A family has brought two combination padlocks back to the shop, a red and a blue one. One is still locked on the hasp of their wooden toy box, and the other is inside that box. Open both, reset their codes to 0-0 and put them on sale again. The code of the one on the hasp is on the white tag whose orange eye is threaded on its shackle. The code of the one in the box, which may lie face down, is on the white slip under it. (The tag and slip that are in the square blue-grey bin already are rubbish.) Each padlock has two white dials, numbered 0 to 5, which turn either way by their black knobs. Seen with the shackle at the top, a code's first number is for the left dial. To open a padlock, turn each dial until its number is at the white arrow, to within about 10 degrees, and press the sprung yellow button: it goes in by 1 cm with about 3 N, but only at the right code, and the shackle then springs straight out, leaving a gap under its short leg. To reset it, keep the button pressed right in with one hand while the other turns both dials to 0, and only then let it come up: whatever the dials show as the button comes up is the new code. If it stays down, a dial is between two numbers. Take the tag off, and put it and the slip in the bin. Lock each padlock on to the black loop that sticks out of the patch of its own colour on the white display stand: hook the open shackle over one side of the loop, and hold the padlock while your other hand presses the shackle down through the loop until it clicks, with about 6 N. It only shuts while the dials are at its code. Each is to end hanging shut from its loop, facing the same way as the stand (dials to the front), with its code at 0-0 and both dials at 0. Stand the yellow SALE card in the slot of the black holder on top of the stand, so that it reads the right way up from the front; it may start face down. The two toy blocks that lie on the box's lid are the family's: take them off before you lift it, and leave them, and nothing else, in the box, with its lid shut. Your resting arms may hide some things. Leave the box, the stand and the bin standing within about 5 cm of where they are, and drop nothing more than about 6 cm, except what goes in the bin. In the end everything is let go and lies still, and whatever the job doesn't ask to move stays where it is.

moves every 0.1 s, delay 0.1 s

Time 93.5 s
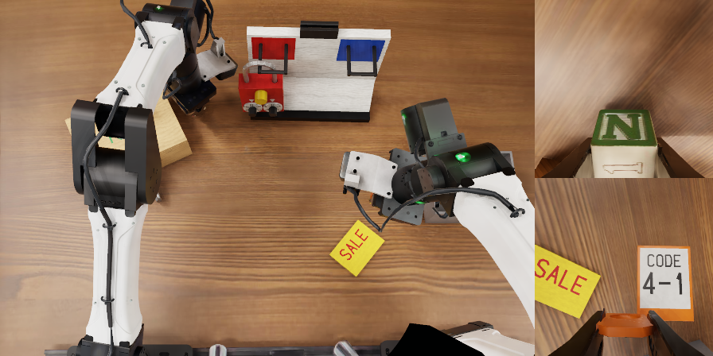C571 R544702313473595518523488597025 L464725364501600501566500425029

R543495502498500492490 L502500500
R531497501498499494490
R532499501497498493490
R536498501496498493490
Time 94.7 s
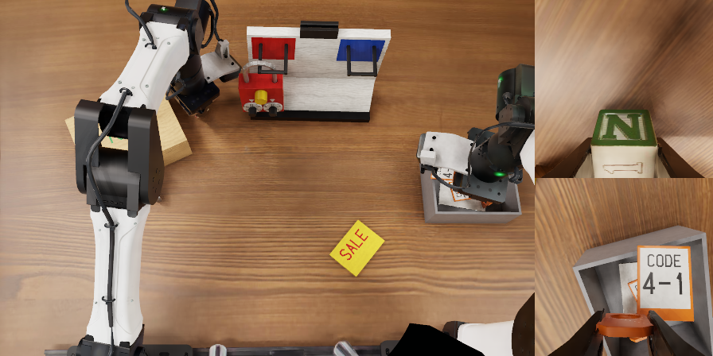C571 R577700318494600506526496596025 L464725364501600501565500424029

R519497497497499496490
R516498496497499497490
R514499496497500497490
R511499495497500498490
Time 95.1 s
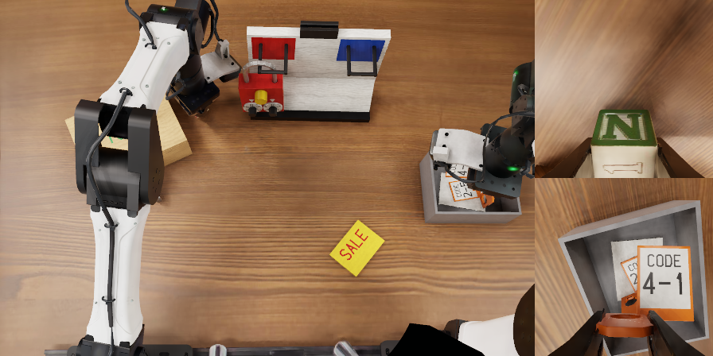C571 R583700318498600504526497596025 L464725364501600501565500424029

R510498495497500498490
R511498495497500498490
R511498496497500498490
R508499495
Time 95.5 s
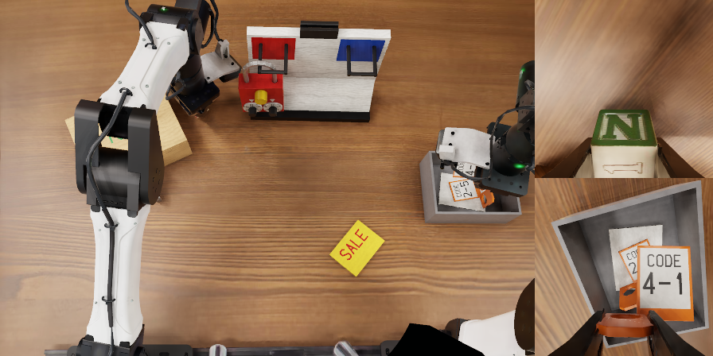C571 R586699318500600502527498596025 L464725364501600501565500424029

R505499495
R503499495
R502499495
R502499495
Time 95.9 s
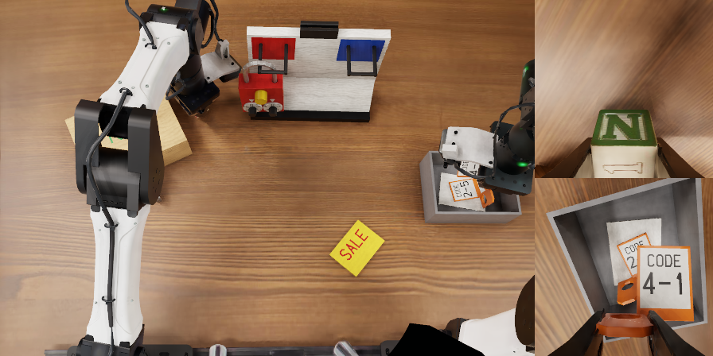C571 R586699319501600502526498596025 L464725364501600501565500424029

R501499494
R501499496
R501499497
R500499498
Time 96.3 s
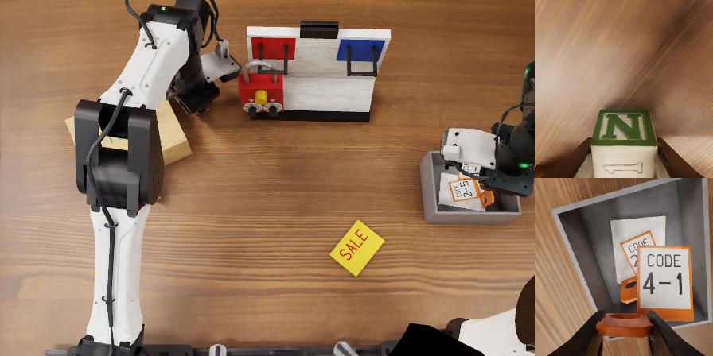C571 R587699318500600500526500596025 L464725364501600501565500424029

hold
hold
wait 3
R500499499501500500525 L500500500500499500522
R500499499501500500525 L500500500500499500522
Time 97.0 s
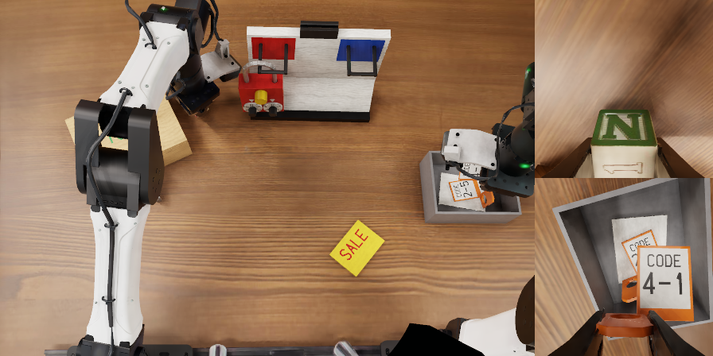C571 R587699317500600500526500596033 L464725364501600501565500424036

R499499499500500500516 L500500500500500500514
hold
hold
hold
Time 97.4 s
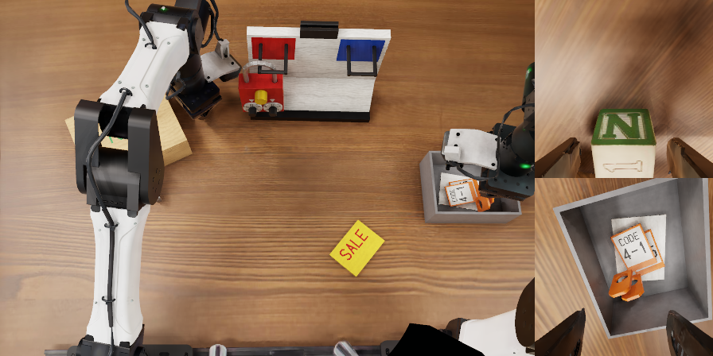C571 R587699317501600501526499596049 L464725364501600501565500424050

R500495500501500500500 L501485503502500499500
R500489500 L501471506504500499500
R500487501 L502469507505500499500
R501491504 L501461505505499499500
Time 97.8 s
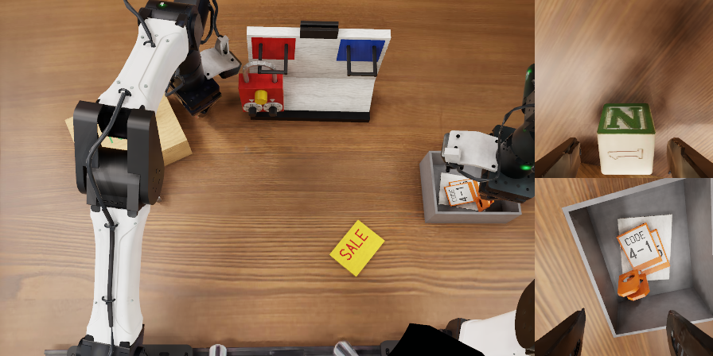C571 R586698316500600499526501596049 L465721365501600502565501424050

R502495506 L500452501504499499500
R501497505501500500500 L500454503505499499500
R501498504 L493452503506497499508
R501498505 L485449497506495499508
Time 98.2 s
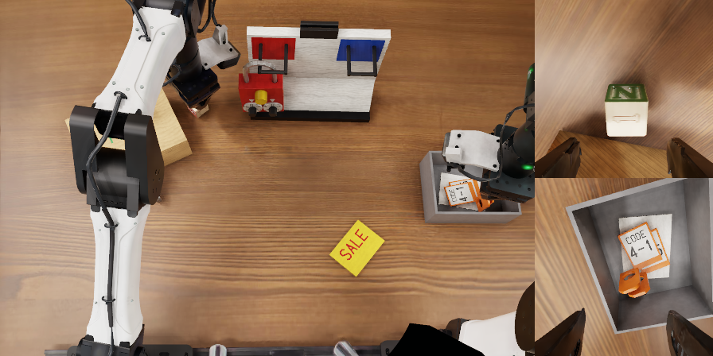C571 R586697316500600499526501596049 L464713364500600500565500424054

R501498506 L486451497506494499500
R501498505 L476451495507491499500
R501498505 L468455491506488499500
R501498504 L462458484503487499500
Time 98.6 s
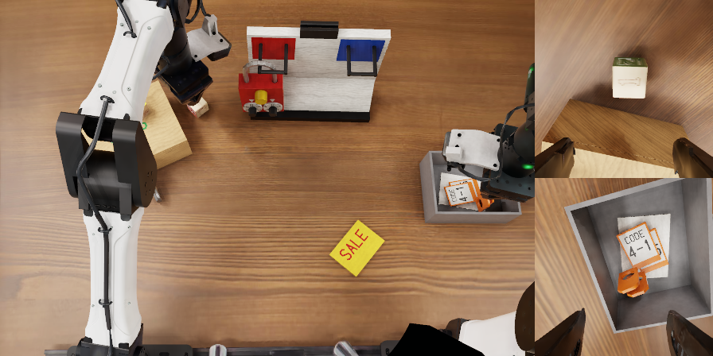C571 R587697316500600500526500596049 L459703363501600503570501429057

R501500503 L471469484501490499500
R500501502 L474473485501490499500
R500502500 L476474484501491500500
L475472483501491500500
